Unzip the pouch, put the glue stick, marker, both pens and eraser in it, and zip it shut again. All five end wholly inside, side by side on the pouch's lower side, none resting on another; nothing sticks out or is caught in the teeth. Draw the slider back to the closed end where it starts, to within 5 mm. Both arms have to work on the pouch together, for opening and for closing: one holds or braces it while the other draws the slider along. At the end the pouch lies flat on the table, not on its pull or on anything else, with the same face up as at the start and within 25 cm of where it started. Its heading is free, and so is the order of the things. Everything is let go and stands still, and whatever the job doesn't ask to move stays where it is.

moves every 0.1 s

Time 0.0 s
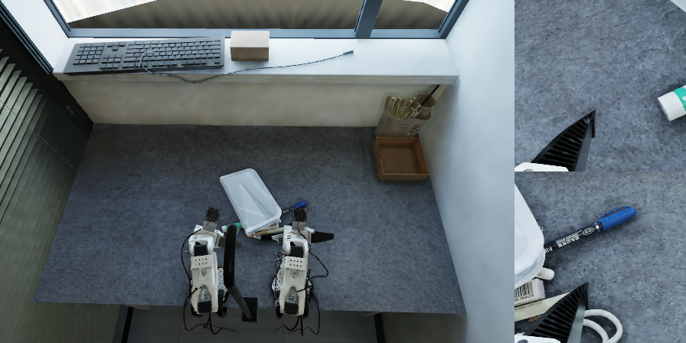C561 R528727326514574566599491490114 L464727327493579561595524479114

R500491499492499501480 L500491500495500499483
R498484499484498501480 L500483498489500499483
R491481499479487498460 L495476500486490494460
R484483496475476495469 L490473501484480490468
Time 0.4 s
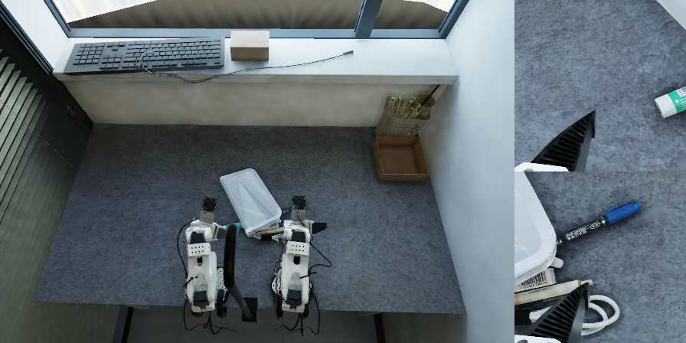C561 R527720325509588546599489502078 L463719328494588548597516483081

R477494494478464492466 L484484503490469488468
R472503494483455491481 L480495504496461487483
R469508491483449490474 L478499504498458487478
R468509491484444489481 L478498506500457487484
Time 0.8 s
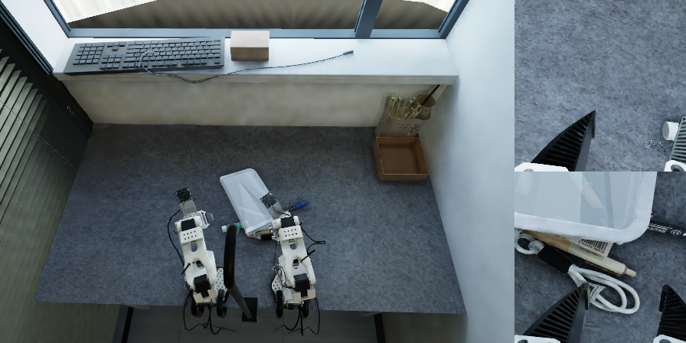C561 R514721323498597523572485568042 L453717330489593536592496539049

R472509491485450491477 L477498506501457487477
R475507492487457492486 L476498506500457487484
R482505494491468494487 L475498506501457487476
R488504495493478496493 L475498506502458488483
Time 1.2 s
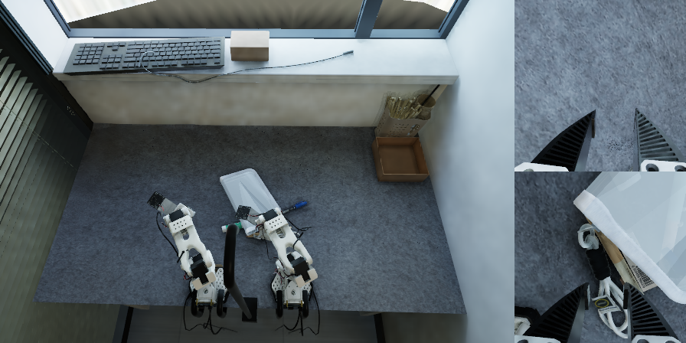C561 R505723320500600507525493597020 L441716333486595529547481586021

R494503496496488498500 L479499505501463489483
R498502498498496499500 L481498504501468491490
R499501498 L486499502500478493488
R499501498 L491499501500485495494
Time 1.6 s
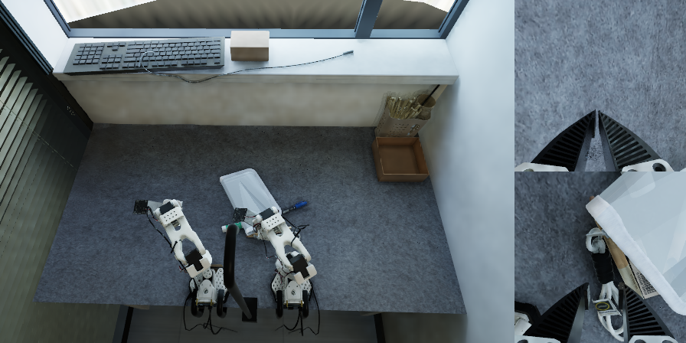C561 R504723320500600506520495598018 L433715335485595526507475596000

R499501498 L496500499500492497500
R499501498 L498500498
R499501498 L499500497
R500501498 L499500497
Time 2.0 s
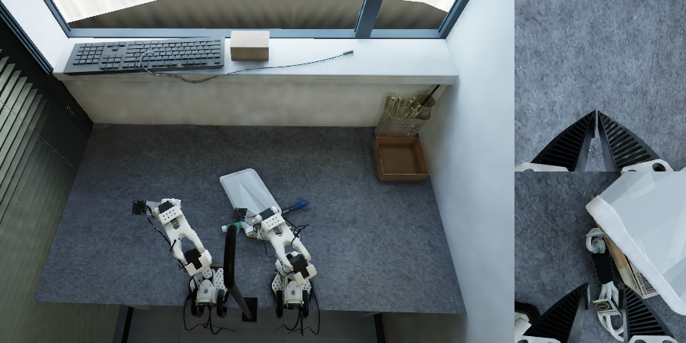C561 R504723320500600506520494598018 L433715335485596526503474597000

R500501498 L500500497
R500501498 L500500497
L499500497
L499500497
L500500498
L500500497
L499500497
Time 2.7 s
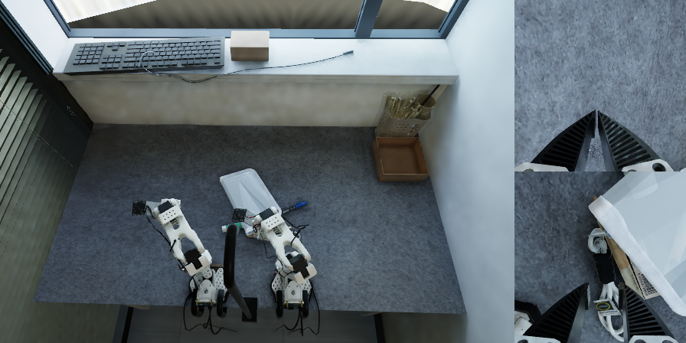C561 R504723320500600505519495598018 L432715335485596526503474597000

L500500498
L500500498
R500509500500496500500 L500500497
R500516501500492500500 L499500497
R501518499500493500500 L500500498
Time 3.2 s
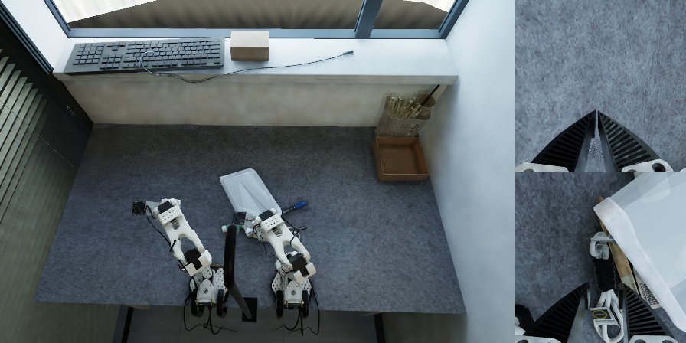C561 R504726320500600505511495599018 L432715335485596526503474597000

R501516497500494500500 L500500498
R501514495500495500500 L499500497
R500513493500497500500 L500500497
R500511493500497500500 L500500498
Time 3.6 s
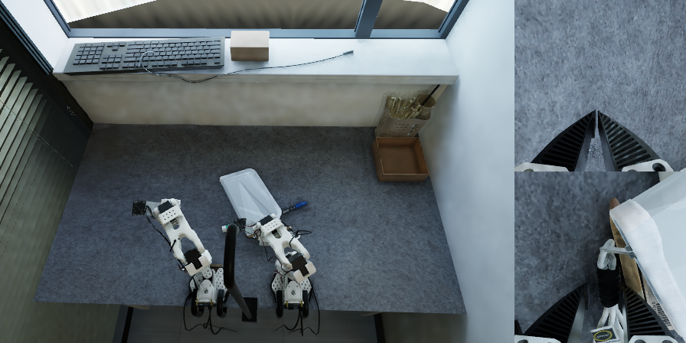C561 R504732318500600505504495600018 L432715335485596526503474597000

R501511491499497500500 L500500498
R500506496 L499500497
R500502499 L500500498
R500502499500500500482 L500500498
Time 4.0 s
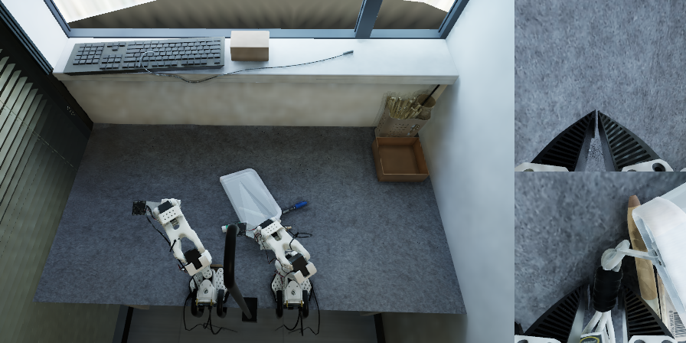C561 R504734317500600505502495600015 L432715335485596526503474597000

R500502499500500500482 L500500497
R500502499500500500488 L499500497
R500501499500500500489 L500500498
R500501500500500500489 L500500497
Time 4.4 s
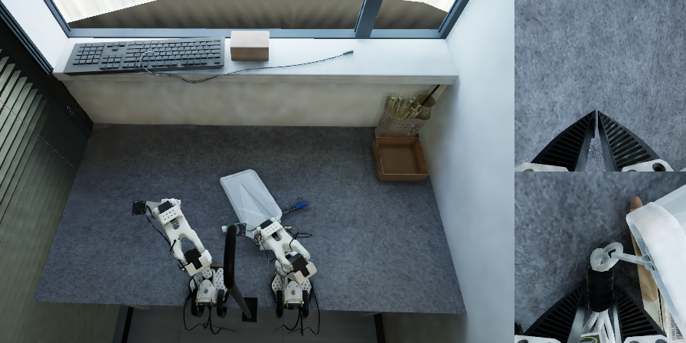C561 R504734316500600505501495600011 L432715335485596526503474597000

R500501500500500500490 L500500497
R500495499 L500500498
R500488500 L499500497
R500485500 L500500497
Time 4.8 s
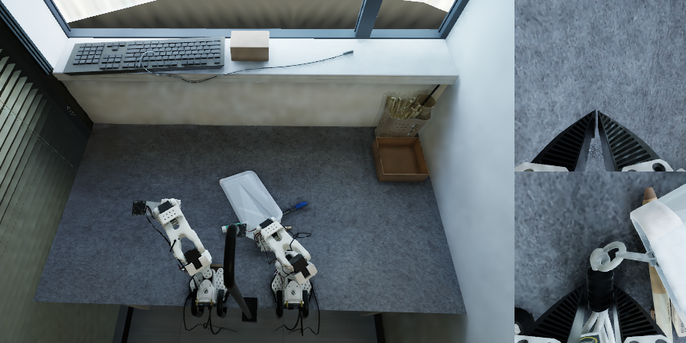C561 R505732315503600501501499600011 L432715335485596526503474597000

R498484503503501502490 L500500498
R498490503503501502490 L500500498
R498496503503500502490 L500500497
R498498503 L500500497
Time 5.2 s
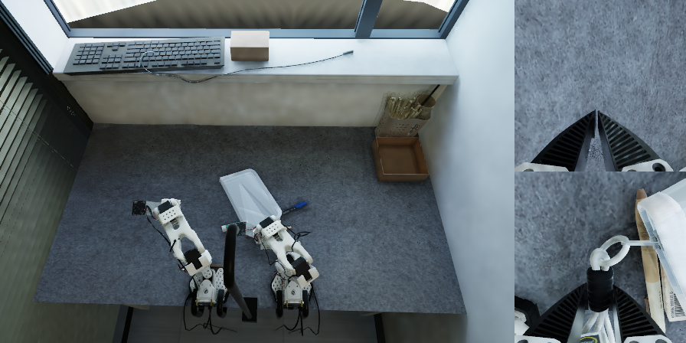C561 R505730315502600502501498600011 L432715335485596526503474597000

R498498503 L500501497
R499498502 L500501498
R499498502 L500500498
R499498502 L499500497
R499498502 L500500497
R499499502 L500500498
R499499502 L500501497
R499498502 L500501497
R499498502 L500500498
R499499502 L499500498
R496490507504500502490 L503500499499501499500
R494482511505499503490 L507501501499504499500
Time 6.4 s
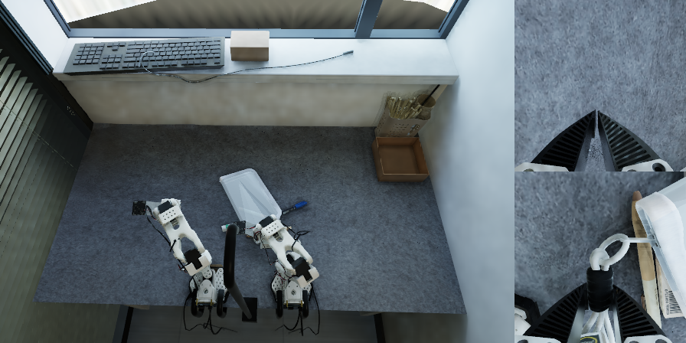C561 R504727316501600504500496600011 L433715335486596526503474597000

R490470519509497505490 L513502505499508499500
R488462524510495506490 L519502509499512499500
R487465532513494507490 L525501512499515499500
R487472538516494507490 L529502514498517499500
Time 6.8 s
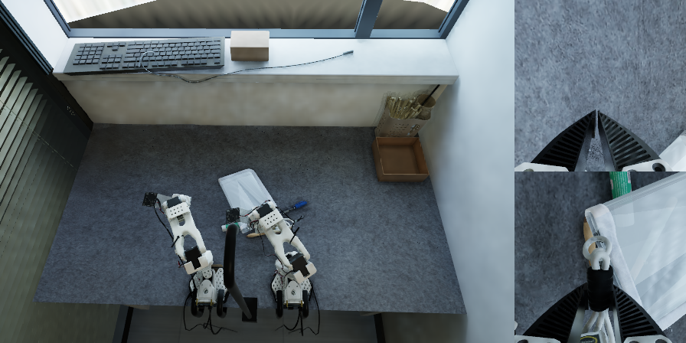C561 R498713327491598518490481598011 L442716340491596526521476595000

R488483544518494507490 L529502516499518500500
R489492549521493506490 L530502516499518500500
R490495549521492505490 L530502516499517500500
R490495548521492503490 L530502516499516500500
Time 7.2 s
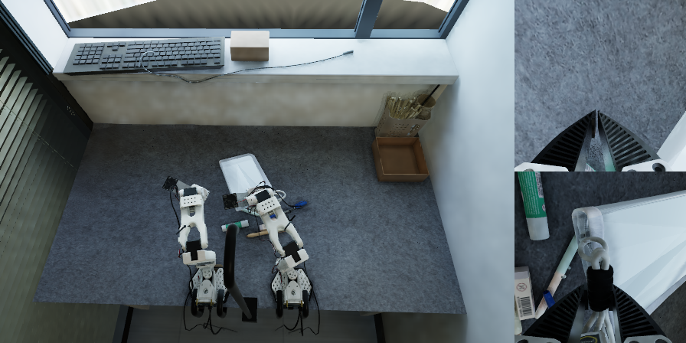C561 R493711346481589542479455586011 L455717347498597526545477587000

R493503538520494503490 L530502516498515500500
R497512528518496503490 L529501516499514500500
R503523511512499503490 L526501513499512500500
R506530500508501503490 L523501511498510500500
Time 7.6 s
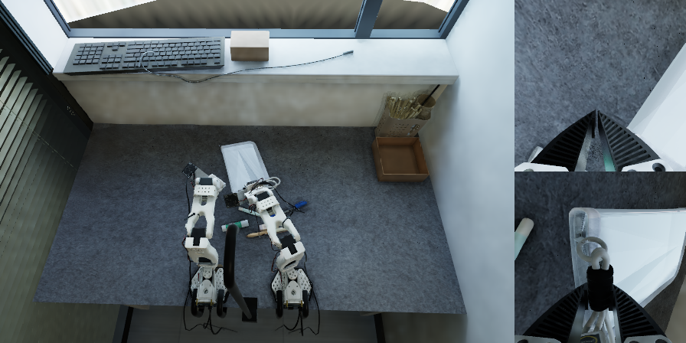C561 R491718355473576559476435572011 L467717355503596527561477576000

R509526495507502503490 L519502508498507500500
R511519495508503504490 L515502507498506500500
R512514496508504504490 L511501504498504500500
R511513495506503503490 L508500502499503500500
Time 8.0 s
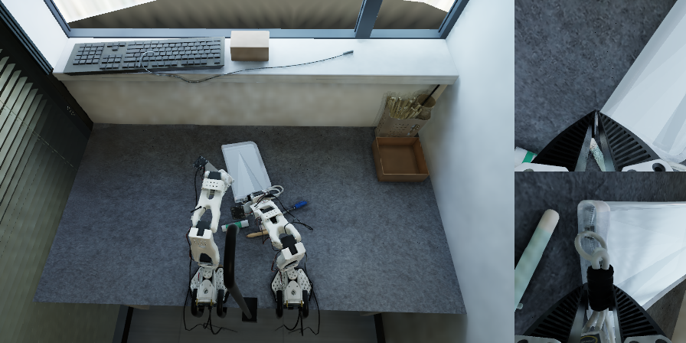C561 R494725353471568568481427565011 L473718358505596526566477571000

R507507497503502501490 L504500500
R505502500 L502500499
R503500501
R503500501 L500500498
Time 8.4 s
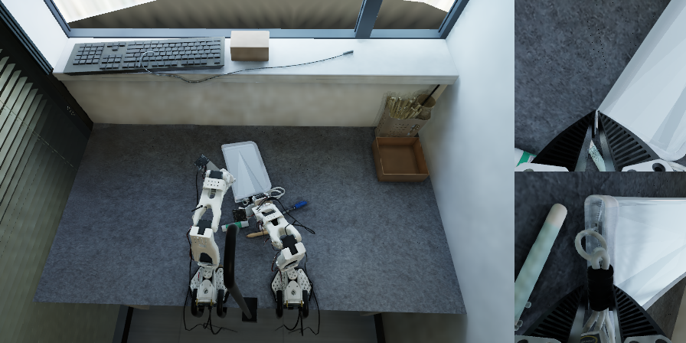C561 R495726352471566569482425564011 L473718359506596526567477571000

R503500501 L500501497
R503500501 L501500497
R503500501 L500501498
R503500501 L500501498
R503500501 L501501498
R503500501 L501500498
R503500501 L500500498
R502500501 L500500498
R503500501 L501500498
R503500501 L509501498498503500500
R503500501 L516501499497507501500
R503500501 L527502500496511501500
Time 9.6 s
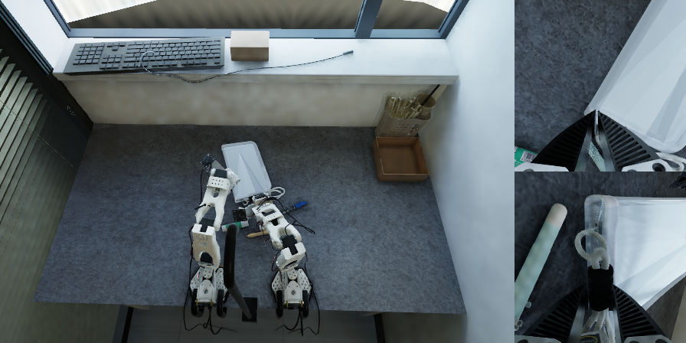C561 R495726352471566569482425564011 L479718359507597524572479566000

R503500501 L534504501496513501500
R503500501 L529511501496511501500
R503500501 L520517500497507501500
R503500501 L509522497496504502500
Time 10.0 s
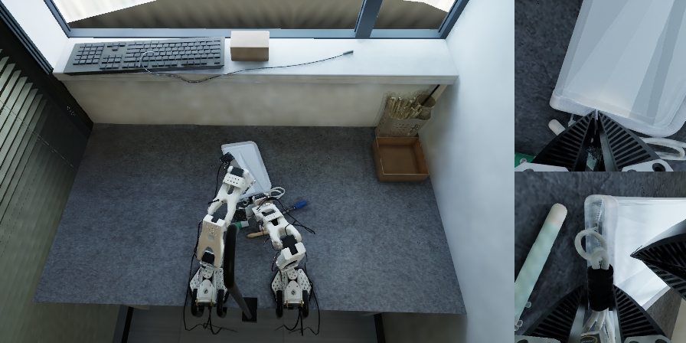C561 R495726352471566569482425564011 L490724360508598518581483557000

R502500501 L502522496496501501500
R503500501 L498520493495500502500
R503500501 L498516493495500502500
R503500501 L498510494496500502500
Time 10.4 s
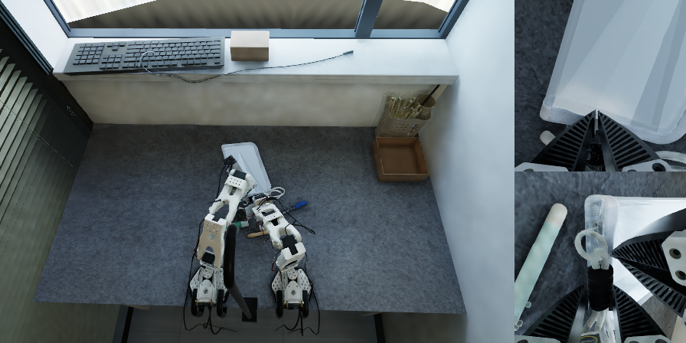C561 R495726352471566569482425564011 L490728359508598517581484556000

R502500501 L499508495496500502500
R503500501 L499508495496500502500
R503500501 L499508494496500502500
R503500501 L498508494496500502500
R503500501 L498508494495500502500
R503500501 L499508495496500502500
R503500501 L499508494496500502500
R503500501 L499508495496500502500
R503500501 L498508495496500502500
R502500501 L499508494496500502500
R502500501 L498508494495500502500
R503500501 L498508495496500502500
R503500501 L498510491494500502500
R503500501 L498512488493501503500
R509499502500504500490 L498512489493501503500
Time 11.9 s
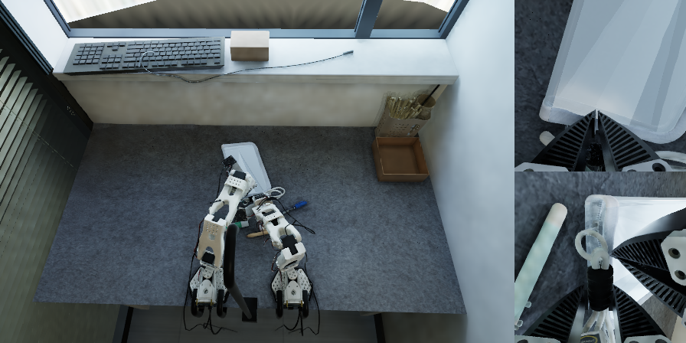C561 R495726352472566569482425564011 L490728359508598518581483556000

R515500501499506500490 L498511490493500503500
R518500502499508500490 L498511490493500503500
R519499502499508500490 L498511490493501503500
R521498503499508499490 L498511491494501502500
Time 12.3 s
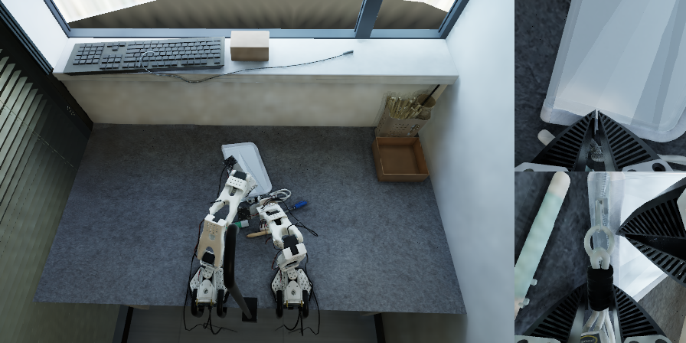C561 R500728352478570568486428568011 L491728359509598518582483555000

R522497504499509499490 L497511492494500502500
R522496506499508498490 L496511491493499503500
R522496507499508498490 L495511492493499503500
R522496508498508498490 L495510493494499503500
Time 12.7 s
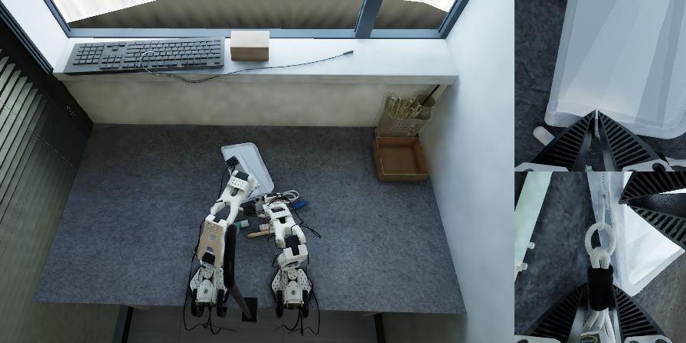C561 R507728353485574566488433573011 L492728359509598518583482554000

R522496508498507497490 L494511492493499503500
R522497509498507497490 L494511492493499503500
R523498509497506496490 L494511493494499503500
R523497509496506496490 L495511492494499502500
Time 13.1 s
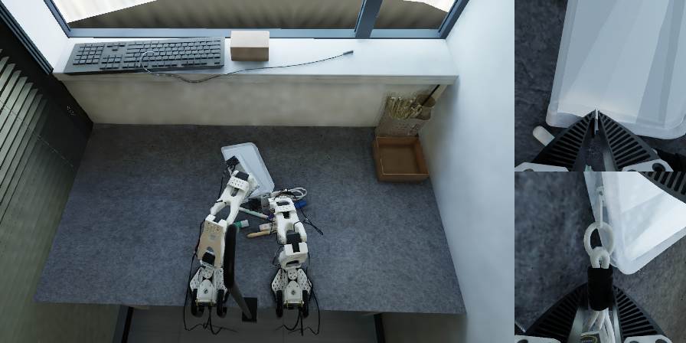C561 R513728355492579561487438578011 L492728359509598518583482554000

R522498509496506497490 L494511492493499503500
R522498509496505497490 L493511491492499503500
R522498509496505497490 L494511492493499503500
R523496509497505497490 L494511493493499503500
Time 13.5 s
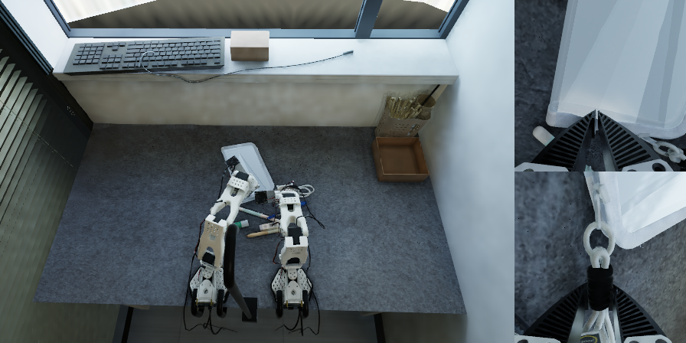C561 R519729358498584554486446583011 L492728359509598518583482554000

R522497508496504497490 L494511492493499503500
R518500506496507500490 L494511492494499503500
R514502504495510502490 L494511492493499503500
R511503501494511504490 L494511492493499503500
